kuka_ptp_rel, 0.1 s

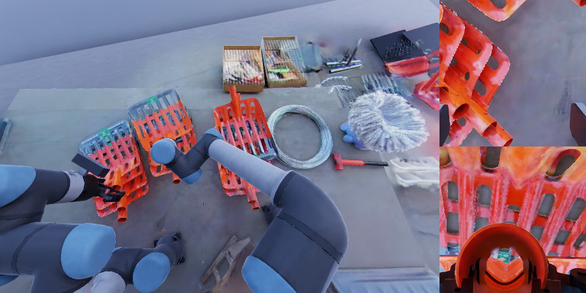R joints -146 -69 103 -150 -99 198, 510 150 187, 46 11 -88, -23 97 0, 26. L joints -198 -117 111 -85 -90 25, 330 340 356, 2 0 -100, -68 -73 -2, 85. Camera 209 -26 897, 29 -8 -95, -27 -96 0

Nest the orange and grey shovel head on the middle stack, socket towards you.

R: PTP_REL {A1 0.24, A2 0.25, A3 -0.04, A4 -0.17, A5 -0.38, A6 0.75}
R: GRIP(0.0)
